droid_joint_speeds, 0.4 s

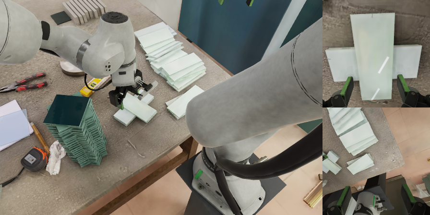R joints -13 -25 -30 -134 -5 107 -11, 299 -587 322, 2 16 -99, -44 -89 -15, 91. L joints -25 43 -32 -102 32 136 91, 383 -221 27, 0 0 -100, -30 95 0, 81. Camera -122 -1 710, 48 -35 -80, -59 -81 1

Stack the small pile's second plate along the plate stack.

[0.00, 0.00, 0.00, 0.00, 0.00, 0.00, 0.00, 0.00, 0.01, -0.10, -0.06, 0.01, -0.07, -0.10, -0.07, 0.17]
